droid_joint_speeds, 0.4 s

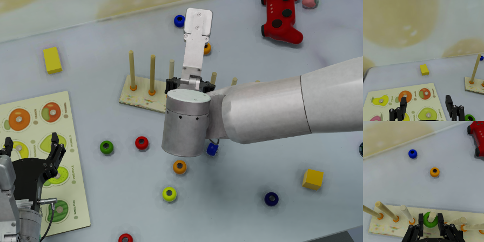R joints 83 17 -110 -90 135 -22 -75, 528 -92 84, 63 -24 -74, -40 -92 -4, 25. L joints 20 11 -2 -120 -10 25 -6, 469 210 124, 95 -18 -25, -18 -98 0, 70. Camera 131 44 842, 39 -12 -91, -28 -96 0

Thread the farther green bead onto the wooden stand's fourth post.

[-0.05, -0.03, -0.03, 0.04, -0.02, -0.03, 0.03, 0.74, 0.00, 0.00, 0.00, 0.00, 0.00, 0.00, 0.00, 0.00]
